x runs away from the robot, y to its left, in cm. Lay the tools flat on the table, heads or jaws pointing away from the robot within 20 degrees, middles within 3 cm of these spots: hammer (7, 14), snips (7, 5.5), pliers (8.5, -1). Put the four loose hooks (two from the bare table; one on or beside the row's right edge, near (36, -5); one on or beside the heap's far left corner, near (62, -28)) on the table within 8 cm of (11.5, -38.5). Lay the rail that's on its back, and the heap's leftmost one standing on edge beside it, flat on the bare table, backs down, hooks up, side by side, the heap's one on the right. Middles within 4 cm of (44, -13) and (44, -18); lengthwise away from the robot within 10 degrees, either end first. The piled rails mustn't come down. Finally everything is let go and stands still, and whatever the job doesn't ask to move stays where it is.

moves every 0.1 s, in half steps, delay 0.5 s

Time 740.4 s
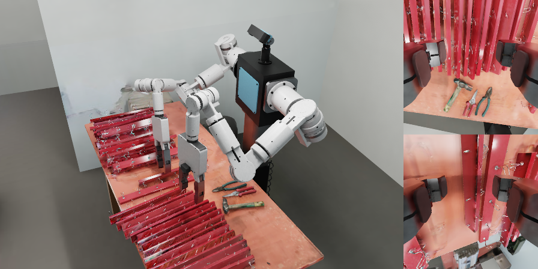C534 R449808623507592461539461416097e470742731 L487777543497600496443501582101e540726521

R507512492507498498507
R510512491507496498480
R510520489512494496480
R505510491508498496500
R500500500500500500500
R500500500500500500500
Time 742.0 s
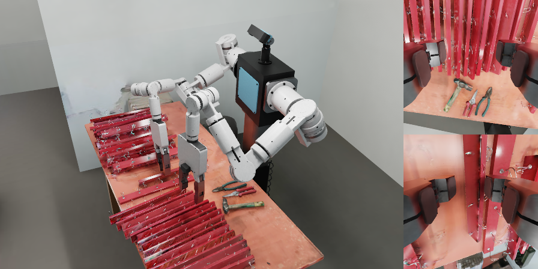C534 R450812622511594469538467414061e471736724 L487777543497600496443501582101e540726521

hold
R501500496502500501496
R505500491503498499500
R505498491
R505498491
R507498492503498499500
R506498494
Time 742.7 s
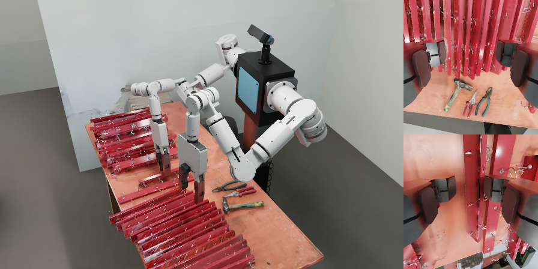C534 R450812622511594469538467414057e471736724 L487777543497600496443501582101e540726521

R505498493
R501502496
R500504500502500501500
R500506500e509502488
R503504497
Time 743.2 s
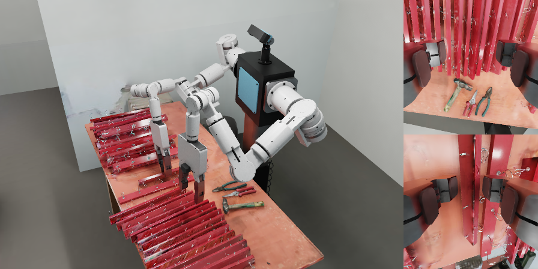C534 R451812620512595471540469414056e472733720 L487777543497600496443501582101e540726521

R503504499502500501500
R500506500
hold
R500502500
R500504500
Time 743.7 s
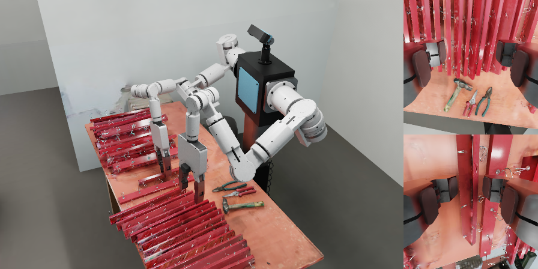C534 R451813619512595472540470414056e473733718 L487777543497600496443501582101e540726521

R500504500502500501500
R500504500
R503504499
R500504500502500501500
R500506500
hold
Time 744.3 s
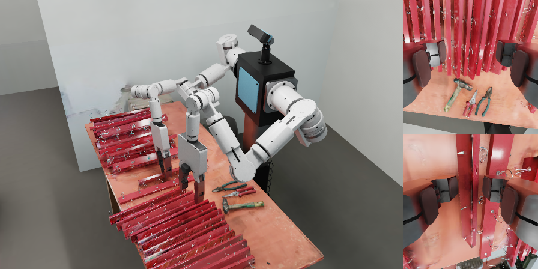C534 R451814619512596473540471413056e474733717 L487777543497600496443501582101e540726521

hold
hold
hold
hold
R502500507
